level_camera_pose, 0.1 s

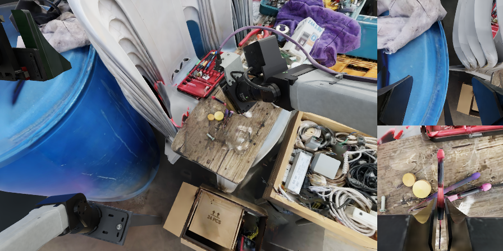R 75 510 318, -49 76 44, 71 5 71, 10. L -313 253 282, 16 57 80, 98 0 -19, 87. Camera 558, -9 89 44, 99 10 0
R519628330451576544571505571010 L422563321516557580598500481087

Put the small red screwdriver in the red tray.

R516617337455566560584510553000
